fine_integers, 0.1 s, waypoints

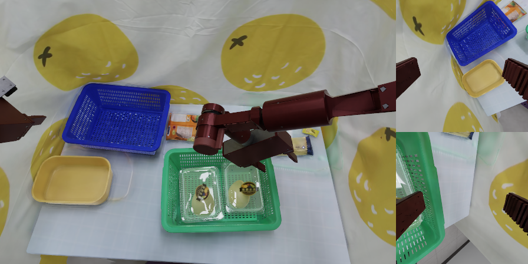R 397 -232 189, -4 -67 -74, 5 -74 67, 92. L 384 377 438, 58 1 -82, -50 -79 -36, 92. Camera 64 -19 890, 52 3 -86, 6 -100 0
39722,-23172,18854,24076,412,-649,9200,38359,37658,43803,-26656,9071,-8428,9200

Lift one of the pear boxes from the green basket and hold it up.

40583,-14472,16232,25351,1606,1358,9200,38364,37601,43796,-26650,9093,-8423,9200
